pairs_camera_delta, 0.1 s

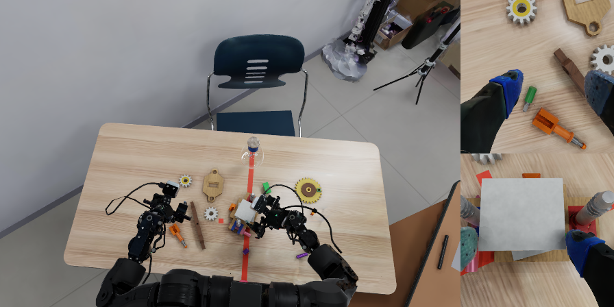R 78 216 1199, -64 -1 77, 49 -78 40, 69. L -182 163 1139, 23 -19 95, 93 33 -16, 50. Camera 1249, 1 -44 -90

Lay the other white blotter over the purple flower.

R: position x=-1 y=+3 z=+21 rotation rx=+0.6 ry=-0.2 rz=-0.4 grip=-41 | L: position x=+0 y=+0 z=+0
